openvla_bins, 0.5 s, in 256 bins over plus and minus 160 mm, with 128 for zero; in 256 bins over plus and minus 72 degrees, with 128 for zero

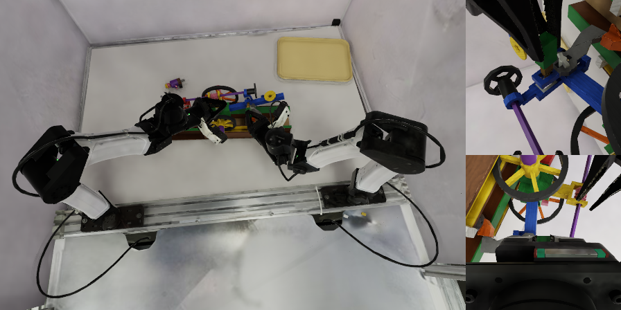R 56 -129 833, -47 -73 49, -40 -32 -86, 18. L -35 -153 807, 81 -40 43, -34 28 90, 20. Camera 885, -2 -36 -93

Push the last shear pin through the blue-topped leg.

129 127 129 128 128 128 10 128 128 128 128 128 128 54
